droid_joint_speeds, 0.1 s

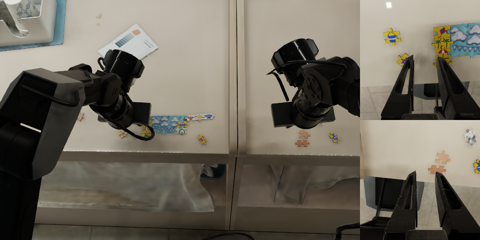R joints 26 138 -97 42 -3 16, 404 -148 72, 20 3 -98, 14 -99 0, 18. L joints -19 140 -85 25 0 -16, 413 194 38, 20 -2 -98, -4 -100 1, 23. Camera 18 -7 862, 44 11 -89, 7 -99 -8

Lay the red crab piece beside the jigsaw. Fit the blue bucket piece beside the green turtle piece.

[0.00, 0.00, 0.00, 0.00, 0.00, 0.00, 0.80, 0.15, 0.16, -0.31, 0.18, 0.00, -0.16, 0.75]
